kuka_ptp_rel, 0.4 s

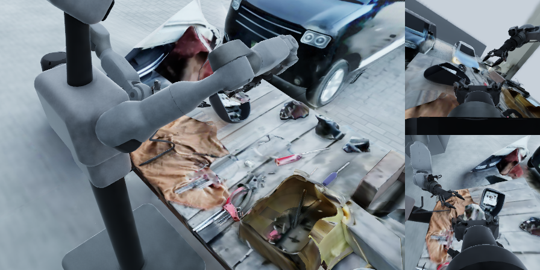R joints 63 60 -117 64 82 -10 -76, 566 -129 258, -10 54 -83, 99 -4 -15, 85. L joints 157 45 -90 -126 -95 -33 -41, 482 -36 197, 81 -55 -21, -42 -78 46, 89. Camera -279 -880 1029, 49 56 -66, 75 -66 0

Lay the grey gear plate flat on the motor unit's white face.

R: PTP_REL {A1 -0.61, A2 0.66, A3 0.10, A4 -0.12, A5 1.03, A6 -1.00, A7 1.60}
R: GRIP(72.9)
L: GRIP(89.4)
